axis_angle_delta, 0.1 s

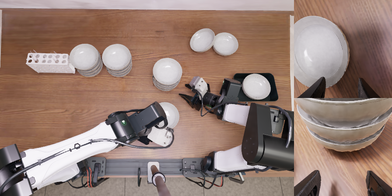R 309 -170 43, 49 75 -46, 83 -55 -1, 50. L 148 -35 93, 14 -40 -91, -89 35 -29, 37. Camera 59 -4 785, 28 -1 -96, 1 -100 1

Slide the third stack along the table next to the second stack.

right position: 0.0 -0.1 -0.1; rotation: -0.10 0.82 -0.56 0.5; gripper: 5.0
left position: -0.5 -0.4 -0.7; rotation: -0.45 0.19 -0.87 2.4; gripper: 3.8
